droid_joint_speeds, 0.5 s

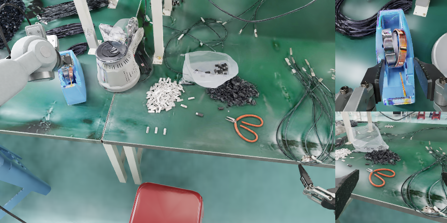R joints -99 63 73 134 42 -30 -26, 422 -323 192, 94 27 -21, 28 -96 0, 100. L joints -50 -37 92 -76 -138 28 -42, 703 455 141, 57 21 -79, 36 -93 0, 36. Camera 109 21 835, 54 7 -84, 12 -99 0

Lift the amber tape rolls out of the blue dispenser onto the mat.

[0.00, 0.00, 0.00, 0.00, 0.00, 0.00, 0.00, 0.00, -0.03, -0.02, 0.07, 0.03, -0.01, -0.03, 0.06, 0.63]
